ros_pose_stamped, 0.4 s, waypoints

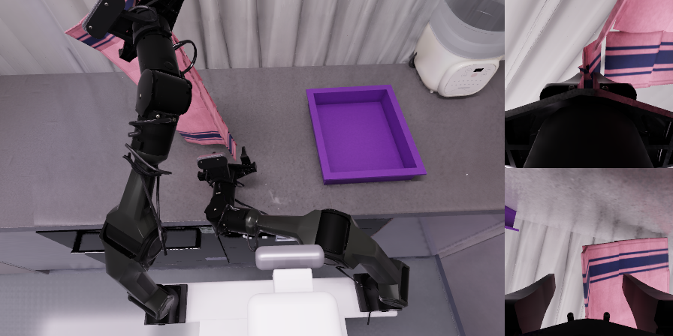R 366 98 110, 96 -8 -28, 1 97 -23, 83. L 434 209 528, 97 24 8, -13 77 -62, 10. Camera -86 43 817, 50 -1 -87, -5 -100 -2
right_pose: {position: {x: 0.3662, y: 0.0980, z: 0.1097}, orientation: {x: -0.066, y: 0.797, z: -0.098, w: 0.592}}
right_gripper: {position: 0.0832}
left_pose: {position: {x: 0.4338, y: 0.2092, z: 0.5276}, orientation: {x: -0.300, y: 0.608, z: -0.160, w: 0.717}}
left_gripper: {position: 0.0102}

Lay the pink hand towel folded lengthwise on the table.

right_pose: {position: {x: 0.3837, y: 0.0960, z: 0.1162}, orientation: {x: -0.055, y: 0.792, z: -0.105, w: 0.598}}
right_gripper: {position: 0.0270}
left_pose: {position: {x: 0.4338, y: 0.2090, z: 0.5278}, orientation: {x: -0.300, y: 0.608, z: -0.160, w: 0.717}}
left_gripper: {position: 0.0000}
